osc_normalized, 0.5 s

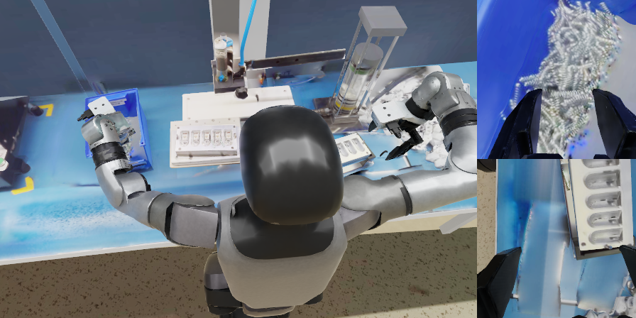R 214 -287 154, -6 30 -95, 99 16 -1, 81. L 336 374 65, 48 29 -83, 52 -85 0, 40. Camera -185 74 740, 54 -3 -84, -6 -100 0

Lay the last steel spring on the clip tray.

[0.000, 0.000, 0.000, 0.000, 0.000, 0.000, -1.00, -0.003, 0.002, -0.003, 0.000, -0.001, 0.001, 0.02]
